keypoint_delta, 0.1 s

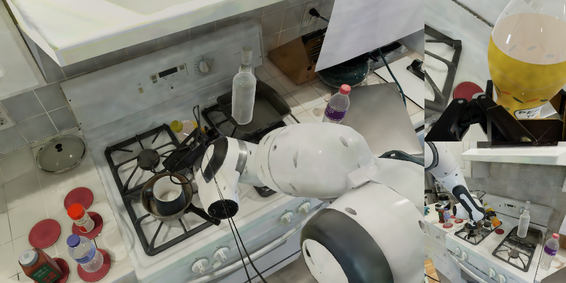R -38 780 623, -18 38 91, 68 -62 39, 61. Camera 959, 0 79 61, 100 0 0

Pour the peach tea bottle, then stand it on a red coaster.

R493520545516475512474543479
